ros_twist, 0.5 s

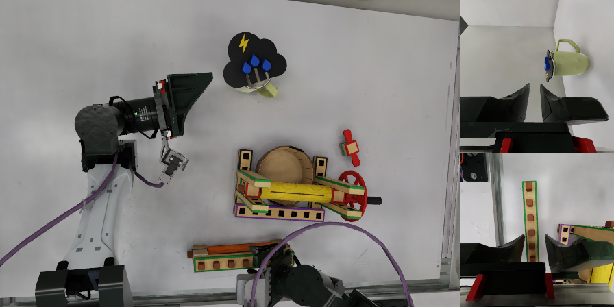R 188 50 98, -3 68 -73, 100 2 -2, 48. L 543 168 166, 21 -98 0, 1 0 -100, 22. Camera 449 208 702, -5 -17 -98, 4 -99 16

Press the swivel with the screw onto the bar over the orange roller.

right_twist: {linear: {x: 0.135, y: -0.048, z: 0.111}, angular: {x: -0.16, y: 0.07, z: -0.40}}
right_gripper: {position: 0.048}
left_twist: {linear: {x: 0.000, y: 0.000, z: 0.000}, angular: {x: 0.00, y: 0.00, z: 0.00}}
left_gripper: {position: 0.022}
